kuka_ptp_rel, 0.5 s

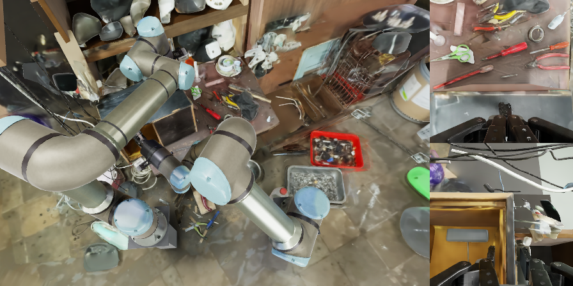R joints 147 -48 110 -243 -104 91, 334 342 228, 73 69 0, 0 0 100, 34. L joints 61 -89 101 -110 -95 -142, 511 151 249, 6 -13 -99, -92 -40 -1, 1. Camera -195 26 1057, 47 -2 -88, -7 -100 -2

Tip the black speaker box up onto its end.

R: PTP_REL {A1 -0.16, A2 0.30, A3 -0.91, A4 0.61, A5 0.16, A6 0.00}
R: GRIP(34.1)
L: GRIP(0.0)
